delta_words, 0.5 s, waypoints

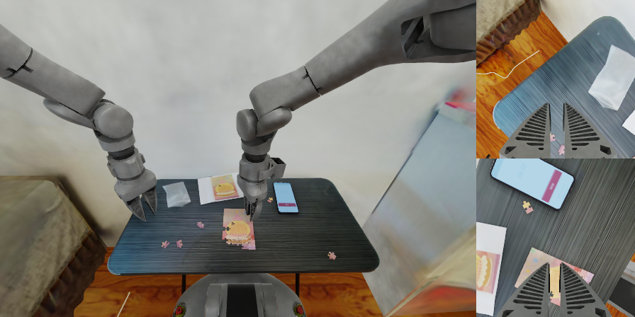R 51 529 405, 0 100 0, 43 0 -90, 19. L -285 516 396, 0 100 0, 63 0 77, 24. Base. Camera 576, 1 59 81, 100 -1 0

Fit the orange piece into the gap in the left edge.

R right 67 down 6 away 89 ccw 27 tipleft 1 open 1 L right 0 close 1 B500500500
